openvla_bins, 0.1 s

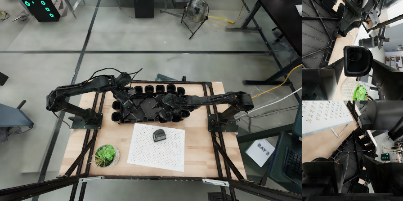R 26 64 811, -76 22 61, -47 -83 -29, 36. L -92 54 732, 62 70 34, 19 29 -94, 61. Camera 941, 0 -43 -90

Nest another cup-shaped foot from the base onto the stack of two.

137 129 114 146 106 123 115 139 126 123 109 136 120 147
